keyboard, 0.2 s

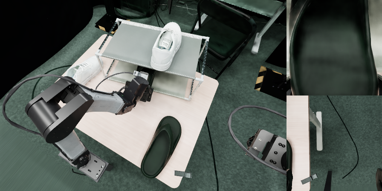R 323 404 58, 23 89 38, 87 -1 -50, 98. L -8 664 405, 24 63 74, 95 1 -32, 87. Camera 713, 0 88 47, 100 0 0

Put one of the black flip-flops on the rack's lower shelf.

L> f1 x39
